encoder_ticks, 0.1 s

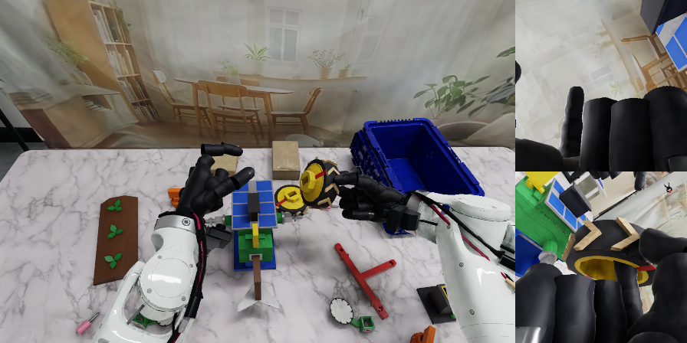R joints -82 -71 96 -91 19 43 46, 492 -158 258, 25 81 52, -45 -38 81, 13, tips -10 -146 193, 0 -157 183, -30 -137 94, -13 -136 82, 2 -128 80. L joints 97 -87 -70 -110 25 13 10, 485 13 295, 34 -93 16, 93 30 -22, 54, tips -48 132 191, -36 193 188, -29 139 86, -18 136 76, 1 130 70. Camera 86 -10 715, 68 0 -73, -1 -100 0
1110,1240,3141,1017,2264,2538,2566,13,-10,-146,193,0,-157,183,-30,-137,94,-13,-136,82,2,-128,80,3150,1056,1251,801,2328,2194,2158,54,-48,132,191,-36,193,188,-29,139,86,-18,136,76,1,130,70

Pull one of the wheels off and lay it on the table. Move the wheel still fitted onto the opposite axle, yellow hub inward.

1125,1279,3127,1048,2247,2567,2574,4,-10,-146,193,0,-157,183,-30,-137,94,-13,-136,82,2,-128,80,3150,1056,1251,801,2327,2194,2158,57,-48,132,191,-36,192,188,-29,139,86,-18,136,76,1,130,70
